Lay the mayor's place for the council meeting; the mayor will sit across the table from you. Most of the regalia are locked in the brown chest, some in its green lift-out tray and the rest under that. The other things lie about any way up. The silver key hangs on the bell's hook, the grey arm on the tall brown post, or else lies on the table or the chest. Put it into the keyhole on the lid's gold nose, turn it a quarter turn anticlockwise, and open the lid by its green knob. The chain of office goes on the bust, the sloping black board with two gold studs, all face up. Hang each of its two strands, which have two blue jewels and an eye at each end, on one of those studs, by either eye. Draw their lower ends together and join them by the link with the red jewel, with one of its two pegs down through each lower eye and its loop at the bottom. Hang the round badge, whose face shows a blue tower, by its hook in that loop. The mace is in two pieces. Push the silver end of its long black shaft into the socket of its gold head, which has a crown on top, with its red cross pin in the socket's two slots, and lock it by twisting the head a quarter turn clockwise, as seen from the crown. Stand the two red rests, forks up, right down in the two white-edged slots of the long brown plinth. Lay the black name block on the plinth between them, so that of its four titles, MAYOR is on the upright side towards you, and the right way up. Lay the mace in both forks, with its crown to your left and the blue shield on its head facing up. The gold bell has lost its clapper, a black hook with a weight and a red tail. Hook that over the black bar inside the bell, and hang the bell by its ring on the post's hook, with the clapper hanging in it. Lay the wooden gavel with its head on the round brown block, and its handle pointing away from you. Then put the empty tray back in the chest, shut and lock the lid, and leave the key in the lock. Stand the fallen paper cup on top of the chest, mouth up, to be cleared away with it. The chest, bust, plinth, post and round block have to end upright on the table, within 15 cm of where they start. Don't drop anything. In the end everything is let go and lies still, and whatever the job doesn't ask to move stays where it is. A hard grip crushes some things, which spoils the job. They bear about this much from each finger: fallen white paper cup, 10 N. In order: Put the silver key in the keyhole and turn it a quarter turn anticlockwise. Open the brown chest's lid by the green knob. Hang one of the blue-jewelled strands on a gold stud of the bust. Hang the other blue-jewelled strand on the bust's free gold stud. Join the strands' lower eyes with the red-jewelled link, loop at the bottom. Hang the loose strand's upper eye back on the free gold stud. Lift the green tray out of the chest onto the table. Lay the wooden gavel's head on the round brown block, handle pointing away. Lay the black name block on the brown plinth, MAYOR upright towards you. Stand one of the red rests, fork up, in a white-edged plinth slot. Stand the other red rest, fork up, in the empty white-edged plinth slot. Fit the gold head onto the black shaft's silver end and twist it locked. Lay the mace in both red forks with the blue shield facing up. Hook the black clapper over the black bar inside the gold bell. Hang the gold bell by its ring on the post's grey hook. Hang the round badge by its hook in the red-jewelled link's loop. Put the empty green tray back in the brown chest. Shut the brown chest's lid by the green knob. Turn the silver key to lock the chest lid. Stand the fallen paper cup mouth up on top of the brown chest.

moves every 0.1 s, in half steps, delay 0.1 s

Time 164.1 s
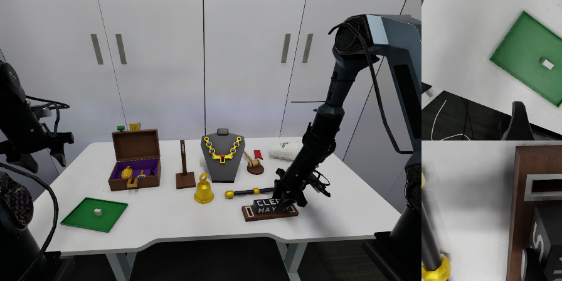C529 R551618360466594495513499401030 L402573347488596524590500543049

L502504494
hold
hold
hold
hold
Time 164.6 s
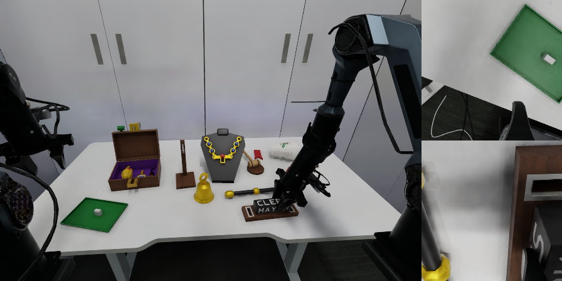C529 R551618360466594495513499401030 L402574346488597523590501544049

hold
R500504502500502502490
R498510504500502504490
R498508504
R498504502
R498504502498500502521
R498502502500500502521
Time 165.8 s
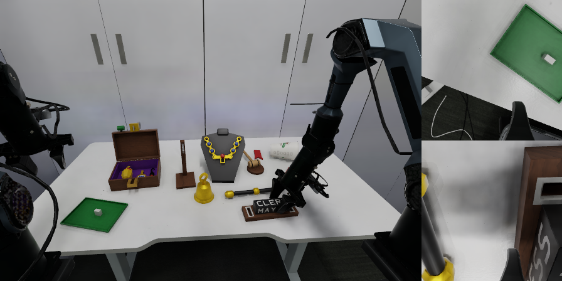C529 R551619361465593495513499401050 L402574346488597523590501544049

R504490498
R508480498
R518454503
R528428506504500498500
R546408531531490480500
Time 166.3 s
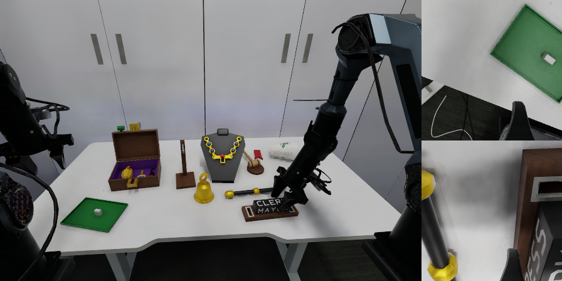C529 R553616362464593495513499401050 L402574346488597523590501544049

R561398552556480461500
R573396579575472446500
R580398595580470437500
R583420613575468424500
R585440623567466414500
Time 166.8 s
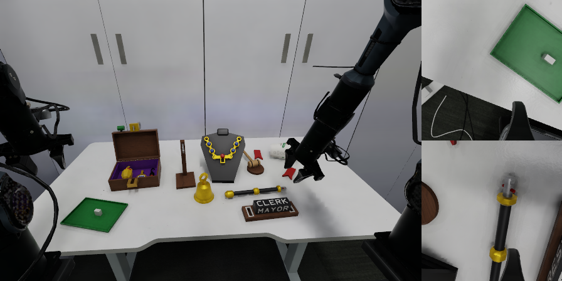C529 R565596374489595529531531410050 L402574346488597523590501544049

R577484625552466405500
R566516628542468402500
R543558611528470407500
R526580594519470415500
R511598577514472427500
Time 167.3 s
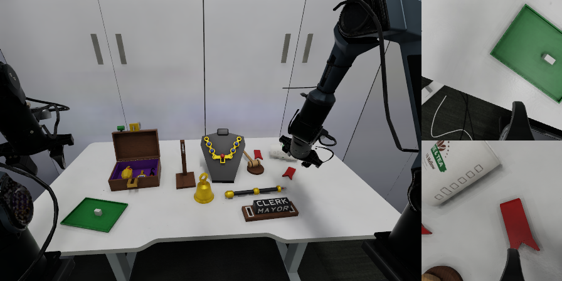C529 R578601397532576557568523430050 L402574346488597523590501544049

R504606566514474433500
R512580563511482455500
R524552562510490475500
R521516547509494489500
R516494529508498492500
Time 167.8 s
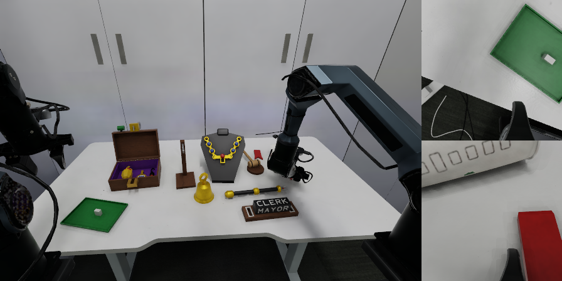C529 R580623409546561564581502441050 L402574346488597523590501544049

R507486514506498492500
R503484510504498492500
R501484510504498492500
R501486510504498494500
R502488508504498496500
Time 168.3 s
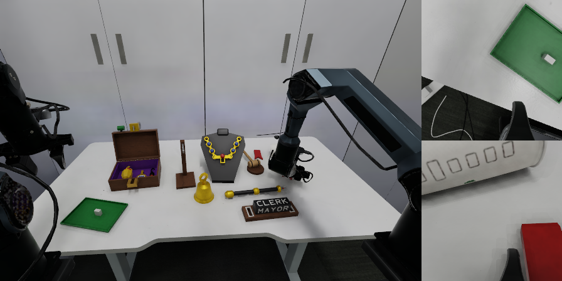C529 R581623411547559565581501442050 L402574346488597523590501544049

R502492504
R500494502
hold
hold
hold
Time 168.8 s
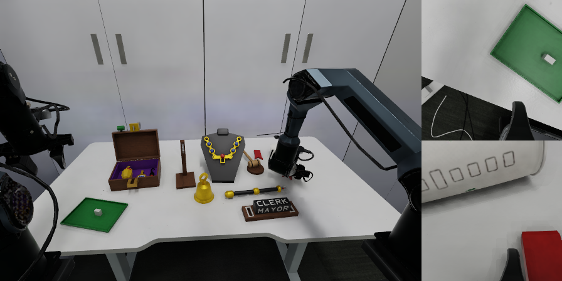C529 R582622411547558566581500442050 L402574346488597523590501544049

R502504506
R507512512
R511516517
R515522519
R511518511
R506514504
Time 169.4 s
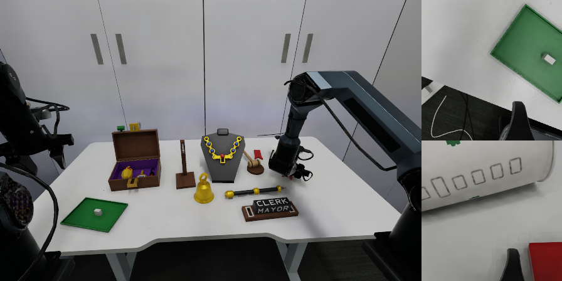C529 R583623414547557567582501442050 L402574346488597523590501544049

R502512498498500500460
R500512498498500502460
R502512496498500502465
R500510498498500502484
R500508498
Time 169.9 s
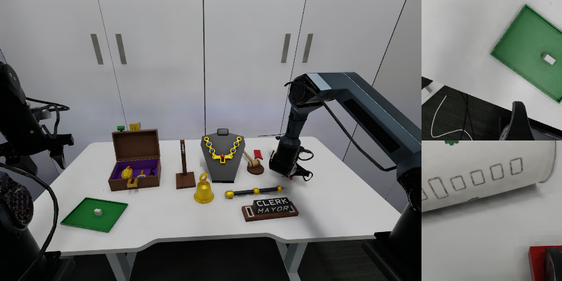C529 R583623415547557568582500443001 L402574346488597523590501544049

R500508496
R500508496
R500498496
R500486496
R496462496
R492438496498498502500
R446422503494480508500
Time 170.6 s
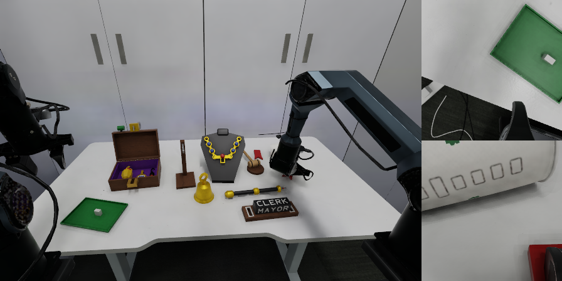C529 R583623414546558567582500443000 L402574346488597523590501544049

R397420510491462515500
R364424504487448519500
R348426497487440517500
R349428481485438515500
R352428469485438511500
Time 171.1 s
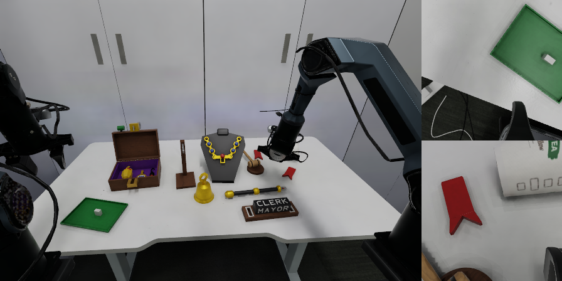C529 R565609415524567570593506463000 L402574346488597523590501544049

R357430453483436509500
R359432441484432505500
R366440426482428501500
R371446412480426497500
R384456395479422489500
